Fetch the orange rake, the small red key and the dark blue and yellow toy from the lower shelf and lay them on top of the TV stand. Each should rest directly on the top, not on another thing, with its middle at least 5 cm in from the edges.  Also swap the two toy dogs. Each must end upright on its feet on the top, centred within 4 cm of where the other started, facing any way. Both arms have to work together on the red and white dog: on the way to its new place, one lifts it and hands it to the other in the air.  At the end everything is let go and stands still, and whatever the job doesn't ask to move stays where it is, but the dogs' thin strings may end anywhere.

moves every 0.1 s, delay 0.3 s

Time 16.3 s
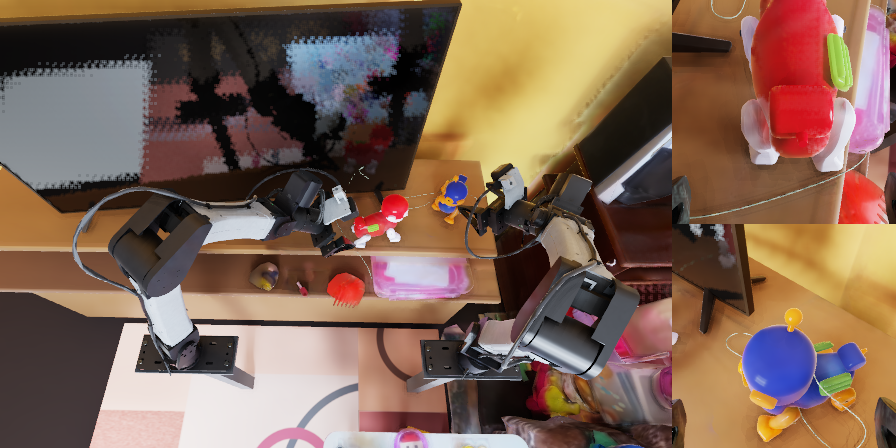C562 R582680366447550568578497563094 L511704358572568517526497403098

R493513495495501503500 L512492501502504496500
R494512494495501503500 L511491501502504496500
R494512494495500503500 L510491501502504496500
R494511494495500503500 L509492501502504497500
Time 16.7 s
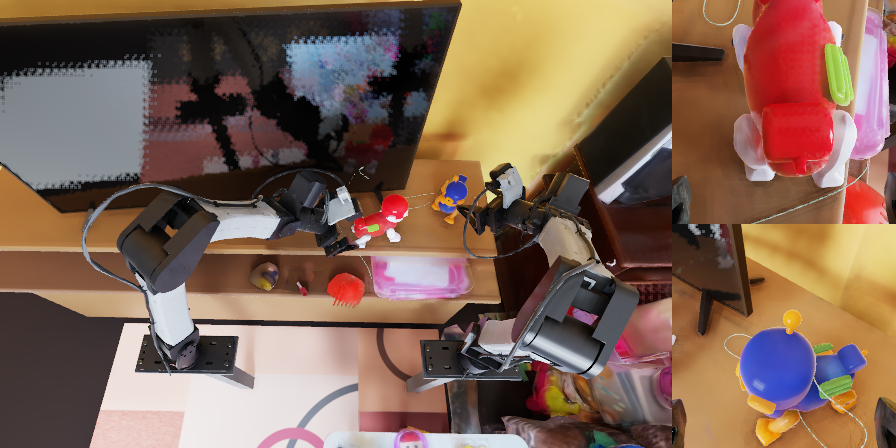C562 R581680367447550569578498562094 L514704358573567516524497403098

R494511494496500502500 L509492501502504497500
R494508494496500502500 L508493501501503497500
R497505496 L505496500
R499501499 L503498499
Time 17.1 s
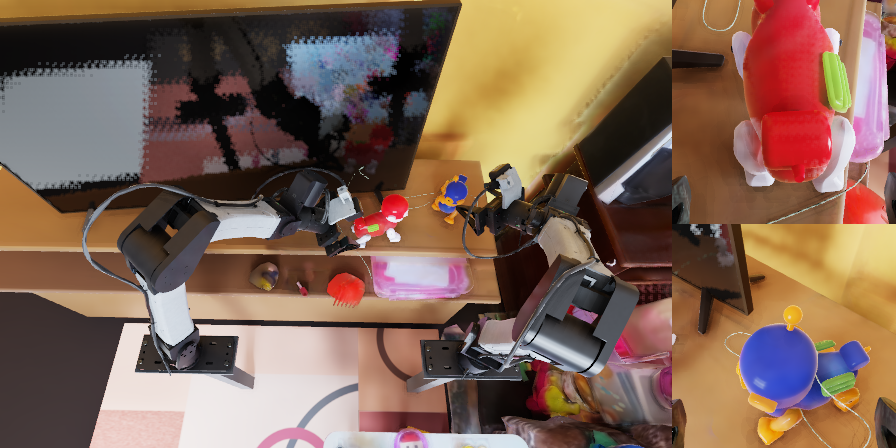C562 R581681367447550568578499562094 L515704358574566516523498403098

hold
hold
hold
hold
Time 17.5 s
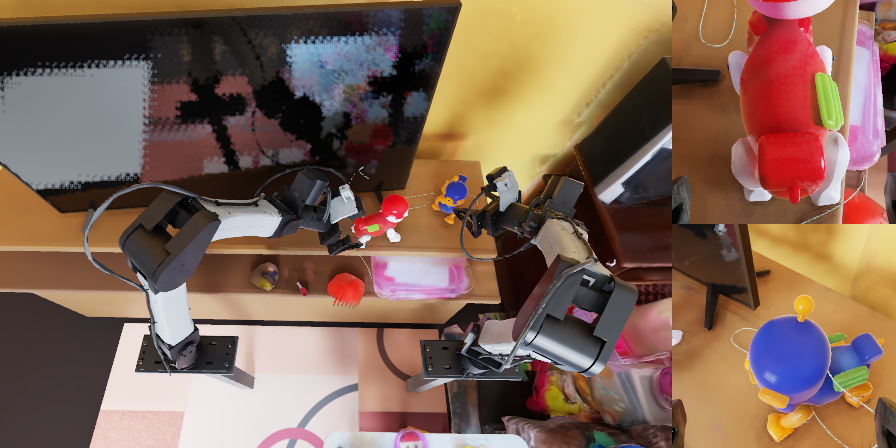C562 R580683366446551567578502562094 L516702358575564514521498402098

hold
hold
R494506509 L511501504501499500500
R488512519 L522502508501498501500
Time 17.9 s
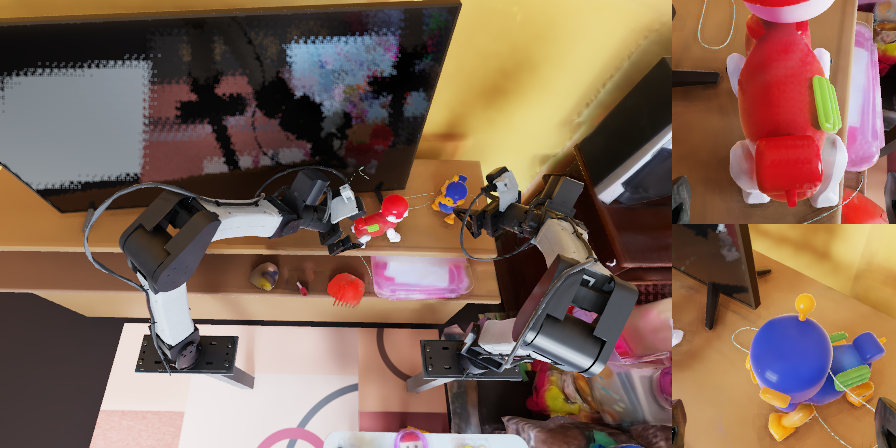C562 R580683366446551567578502562094 L516702358575564514520498402098

R485517525 L529503509500497501500
R485521524497502501500 L529504511499495501500
R489517519497503501500 L521505510499494502500
R492514514497503501500 L514505509498494502500
R498508508498503501500 L505505507498495502500
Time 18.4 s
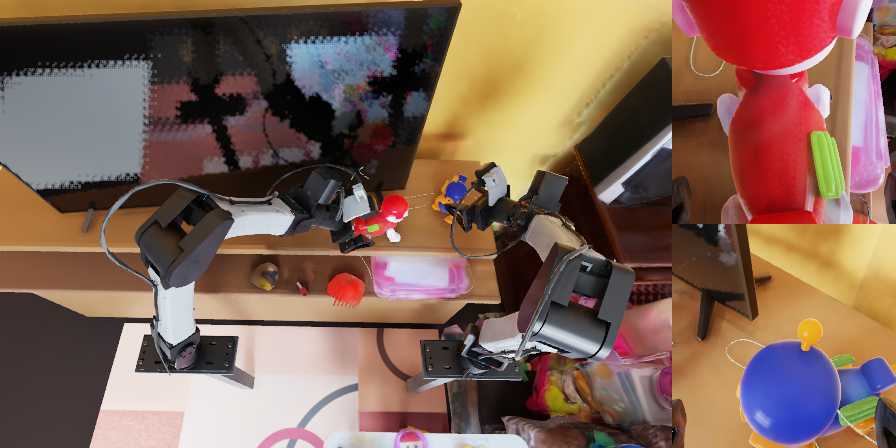C562 R575686372445550566577500564094 L525702359577563514518500402098

R501504505499503501500 L499504505498495502500
R502502503499502500494 L496505503498496502494
R502501503500501500494 L496505503498496502494
R501501503500501500488 L496505502498496502488
